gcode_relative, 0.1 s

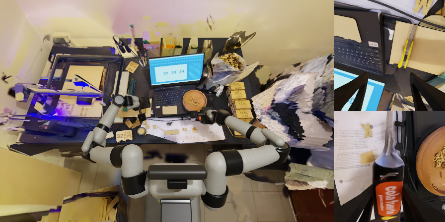R 419 -171 127, 22 26 -94, 97 2 23, 37. L 500 186 141, 36 -25 -90, -11 94 -31, 60. Camera -106 21 1218, 47 2 -88, 3 -100 -1

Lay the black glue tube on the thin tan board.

T1 G91 G1 X-3.0 Y10.8 Z13.9 A4.6 B-3.3 C3.4 S0.0
T2 G91 G1 X-5.3 Y-2.8 Z7.9 A-6.1 B2.3 C1.3 S62.0
